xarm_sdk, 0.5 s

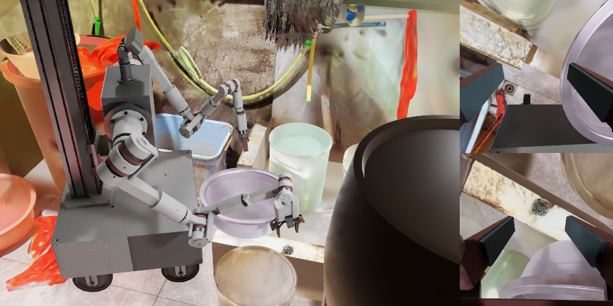R 561 -321 370, 14 17 -98, -99 -7 -15, 65. L 469 165 459, 12 -6 -99, 6 -100 7, 77. Camera 161 -1553 1618, 11 82 -56, 99 -14 0
right.set_servo_cartesian([560.7, -320.5, 370.5, -171.1, 9.0, -84.7])
right.set_gripper_position(702)
left.set_servo_cartesian([468.6, 165.0, 459.5, 175.9, -6.9, 3.7])
left.set_gripper_position(833)

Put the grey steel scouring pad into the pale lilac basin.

right.set_servo_cartesian([584.5, -312.8, 323.0, -189.6, 11.4, -104.1])
right.set_gripper_position(713)
left.set_servo_cartesian([467.9, 159.5, 460.8, 175.5, -6.9, 3.2])
left.set_gripper_position(846)
